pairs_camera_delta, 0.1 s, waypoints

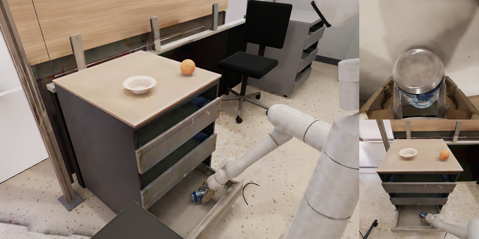R 137 456 1490, -57 74 36, 19 55 -82, 67. Camera 1313, 0 -83 -56

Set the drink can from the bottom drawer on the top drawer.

position x=+14 y=-37 z=-40 rotation rx=+0.1 ry=+0.4 rz=+0.0 grip=-41
